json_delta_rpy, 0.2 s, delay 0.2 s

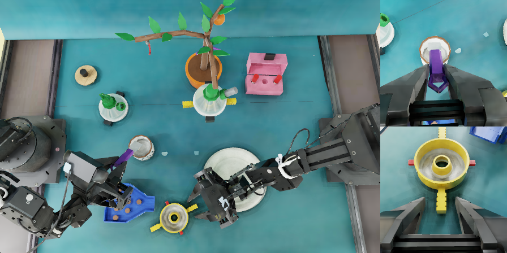R -159 -2 17, -37 72 -59, 89 46 -1, 39. L -49 179 141, 66 -40 -63, -49 -87 4, 17. Camera -138 11 796, 26 0 -97, -1 -100 0

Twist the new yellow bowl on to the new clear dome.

{"right": {"position": {"x": 0.5, "y": -0.4, "z": -1.0}, "rotation": {"roll": -0.2, "pitch": 0.0, "yaw": -0.2}, "grip": 0.00}, "left": {"position": {"x": 1.2, "y": 1.1, "z": -2.4}, "rotation": {"roll": 0.5, "pitch": -0.1, "yaw": 0.1}, "grip": 0.00}}
